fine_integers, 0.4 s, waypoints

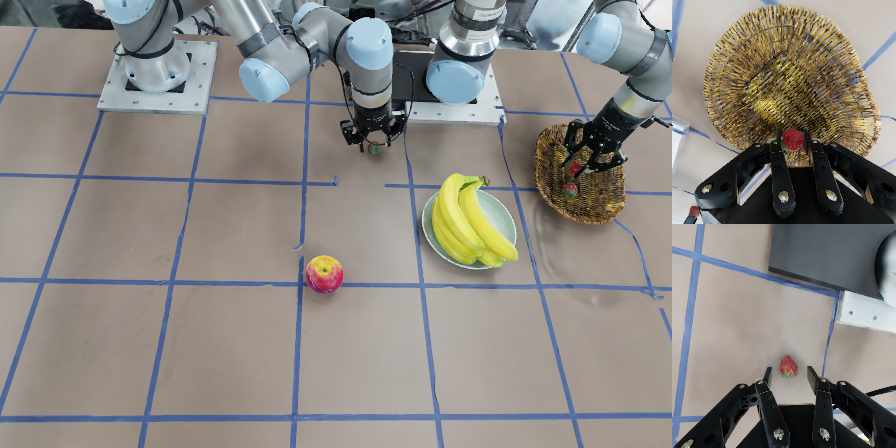R 220 157 33, -11 18 -98, -17 97 19, 58. L 277 605 44, 10 -14 -98, 81 58 0, 33. Camera 869 13 802, -49 6 -87, 1 100 6
22049,15724,3344,2715,-30219,-2857,5838,27705,60550,4430,13645,26521,-1132,3339

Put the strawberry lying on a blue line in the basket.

21944,15739,2796,2703,-30186,-2788,5761,27594,60652,3616,13629,26529,-1156,0
